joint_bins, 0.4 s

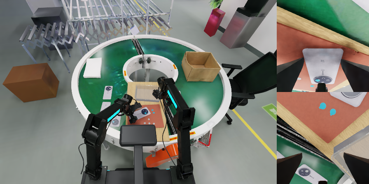R joints 12 130 125 -76 6 53, 469 -180 129, 14 -6 -99, 67 74 5, 83. L joints -23 111 78 -39 17 37, 371 42 72, 17 -36 -92, 90 44 -1, 73. Camera -104 27 922, 64 -2 -76, -1 -100 2

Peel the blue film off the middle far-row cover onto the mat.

147 127 126 118 126 172 255 128 128 127 129 129 128 177
